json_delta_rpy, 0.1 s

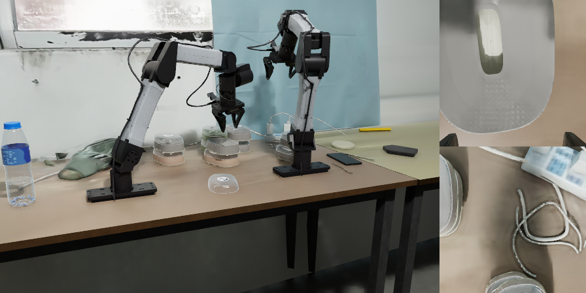R 272 -361 318, 49 -3 -87, -3 -100 2, 98. L 159 -98 150, 21 -13 -97, 13 -98 16, 52. Camera -1132 434 429, 90 -35 -25, -36 -93 0

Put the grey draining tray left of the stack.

{"left": {"position": {"x": 5.5, "y": -3.2, "z": -1.6}, "rotation": {"roll": 0.0, "pitch": 0.0, "yaw": 0.3}, "grip": 0.52}}
